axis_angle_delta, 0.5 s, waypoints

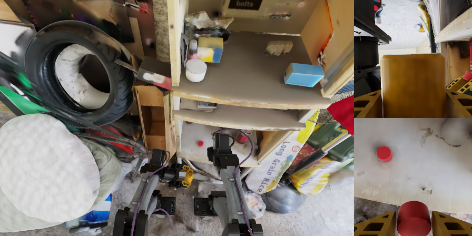R 236 -150 624, 52 -2 -86, 3 -100 5, 30. L 113 -16 602, 0 -91 -42, 100 -2 4, 50. Camera -120 21 1482, 54 3 -84, 3 -100 -1

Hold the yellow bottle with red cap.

right position: 5.1 1.7 -7.6; rotation: 0.16 0.98 0.08 12.4; gripper: 2.7
left position: -0.6 -0.2 0.4; rotation: -0.66 0.73 -0.16 2.6; gripper: 0.9
